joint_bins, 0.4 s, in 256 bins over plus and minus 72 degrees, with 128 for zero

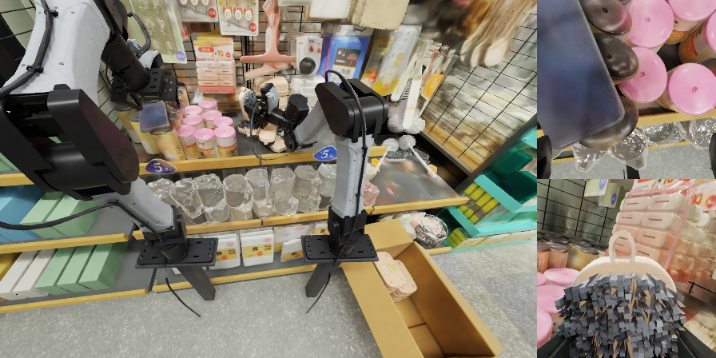R joints 20 110 51 73 -36 -9, 429 29 152, 54 82 19, 77 -57 28, 51. L joints 12 76 97 -84 7 10, 271 268 220, 47 -2 -88, 0 -100 2, 98. Camera -246 -2 469, 69 -4 -72, -4 -100 2

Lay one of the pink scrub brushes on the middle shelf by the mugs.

125 106 137 93 129 127 27 128 128 128 128 128 128 255
